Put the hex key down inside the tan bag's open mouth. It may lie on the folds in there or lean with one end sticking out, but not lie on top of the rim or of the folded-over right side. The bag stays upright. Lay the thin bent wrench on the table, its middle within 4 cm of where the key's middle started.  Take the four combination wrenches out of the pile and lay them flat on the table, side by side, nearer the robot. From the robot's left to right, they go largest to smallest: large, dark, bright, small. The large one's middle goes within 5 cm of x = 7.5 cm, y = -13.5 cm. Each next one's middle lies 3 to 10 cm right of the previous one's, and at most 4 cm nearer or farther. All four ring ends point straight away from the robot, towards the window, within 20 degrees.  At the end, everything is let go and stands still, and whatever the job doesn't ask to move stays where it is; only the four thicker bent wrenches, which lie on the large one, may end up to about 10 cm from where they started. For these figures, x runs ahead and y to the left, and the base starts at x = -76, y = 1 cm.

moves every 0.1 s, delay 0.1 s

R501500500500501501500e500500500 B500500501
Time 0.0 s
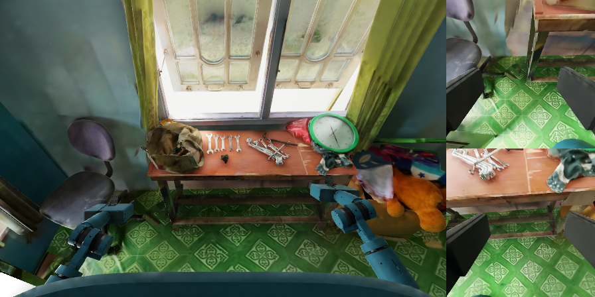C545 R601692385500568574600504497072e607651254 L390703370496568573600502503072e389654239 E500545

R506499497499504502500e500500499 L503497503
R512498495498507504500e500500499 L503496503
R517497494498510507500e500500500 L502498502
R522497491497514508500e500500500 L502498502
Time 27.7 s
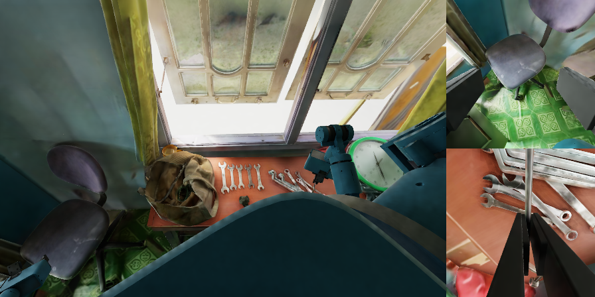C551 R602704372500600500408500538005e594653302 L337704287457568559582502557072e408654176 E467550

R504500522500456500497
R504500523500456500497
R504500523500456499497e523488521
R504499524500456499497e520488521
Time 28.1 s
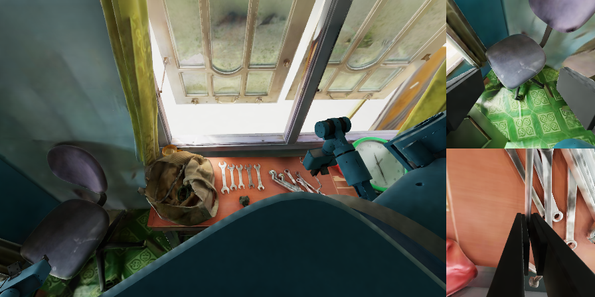C551 R602705381500600500404500471005e607649309 L337704287457568559582502557072e407654176 E467550

R503499524500457500497
R504506519501465500497
R503513515500472500497
R502520507500486499497
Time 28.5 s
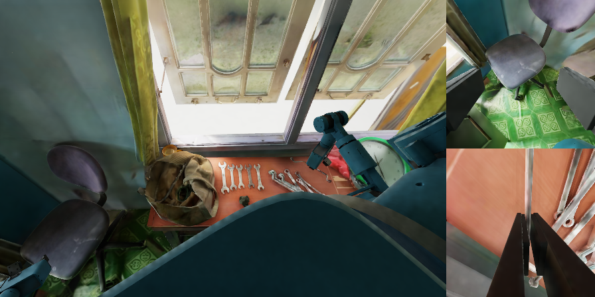C551 R603707390500600500437500422005e615644317 L337704287457568559582502557072e407654176 E467550

R501524502
R500519499
R501512498
R500505499499500500519
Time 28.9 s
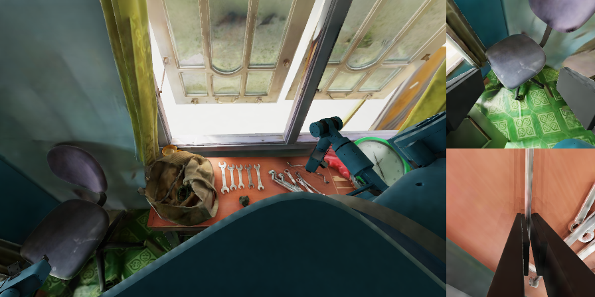C551 R603715392500600500443500418005e615643317 L337704287457568559582502557072e407654176 E467550

R500502499499500500519
R500500501500500500514
hold
hold
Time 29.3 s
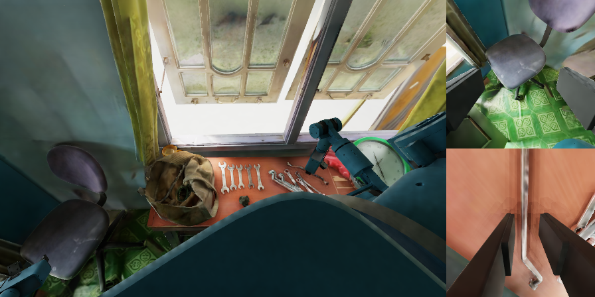C551 R603716391500600500443500418023e615644317 L337704287457568559582502557072e407654176 E467550

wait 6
R500492500
R500483500
R497477494501506500500
R494474487501511500500
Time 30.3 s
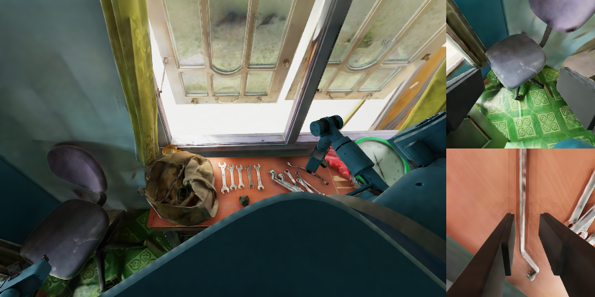C551 R603711391500600500442500419023e615644317 L337704287457568559582502557072e407654176 E467550

R488485475500522501500
R483496466500533501500
R482501464500533501500
R484501469500531500500
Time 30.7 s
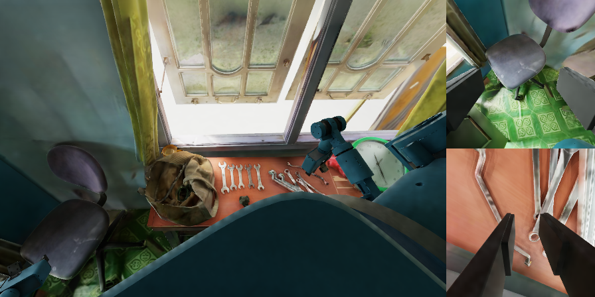C551 R598705381500600501416500446023e609648309 L337704287457568559582502557072e407654176 E467550

R490507480500517500500
R494513492
R499508496e494502495
R500502499e494501499
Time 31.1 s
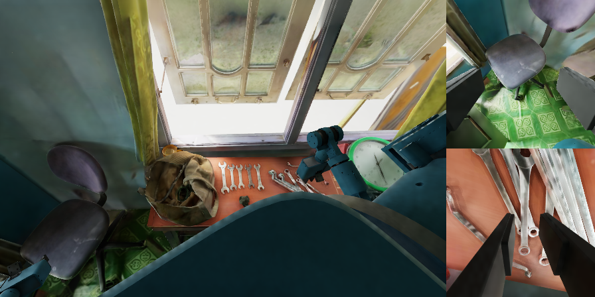C551 R595708373500600501406501465023e603652301 L337704287457568559582502557072e407654176 E467550

hold
hold
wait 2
R500505500
R500510500499501500500
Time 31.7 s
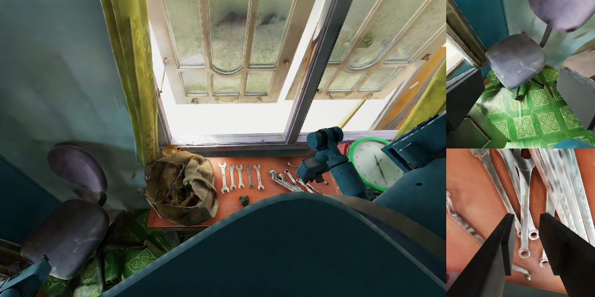C551 R595709373500600501406500465023e602652300 L337704287457568559582502557072e408654176 E467550

R500515499
R500519499
R500515499
R500511499
